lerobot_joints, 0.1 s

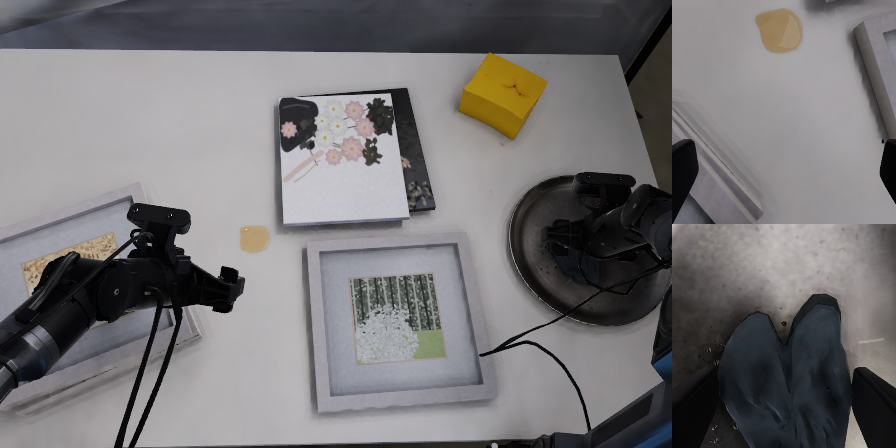R joints -17 107 -57 5 33 -19, 332 -438 25, 21 -3 -98, -13 -99 0, 73. L joints -27 79 -43 -17 34 4, 266 139 124, 34 -32 -88, -31 -93 22, 100. Camera 1 3 860, 42 -6 -91, -5 -100 4
{"right_j1.pos": -16.7, "right_j2.pos": 107.4, "right_j3.pos": -56.8, "right_j4.pos": 4.7, "right_j5.pos": 32.9, "right_j6.pos": -19.0, "right_grip.pos": 74, "left_j1.pos": -27.1, "left_j2.pos": 78.7, "left_j3.pos": -43.1, "left_j4.pos": -17.2, "left_j5.pos": 34.1, "left_j6.pos": 4.0, "left_grip.pos": 100}

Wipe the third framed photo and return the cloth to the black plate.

{"right_j1.pos": -16.6, "right_j2.pos": 107.0, "right_j3.pos": -57.2, "right_j4.pos": 4.7, "right_j5.pos": 33.7, "right_j6.pos": -19.4, "right_grip.pos": 62, "left_j1.pos": -27.1, "left_j2.pos": 78.7, "left_j3.pos": -43.1, "left_j4.pos": -17.2, "left_j5.pos": 34.1, "left_j6.pos": 4.0, "left_grip.pos": 100}
